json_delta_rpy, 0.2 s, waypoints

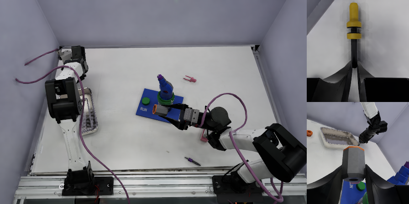R 234 -1 216, 17 97 17, 84 -24 49, 38. L 513 449 23, 34 60 -73, 72 -66 -21, 9. Camera -155 47 969, 50 -1 -87, -1 -100 1

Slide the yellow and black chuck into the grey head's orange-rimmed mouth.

{"right": {"position": {"x": -0.2, "y": -0.1, "z": 0.6}, "rotation": {"roll": 0.1, "pitch": -0.1, "yaw": -0.5}, "grip": 0.00}, "left": {"position": {"x": 1.4, "y": -0.1, "z": -1.1}, "rotation": {"roll": 0.1, "pitch": 0.0, "yaw": -0.5}, "grip": 0.00}}
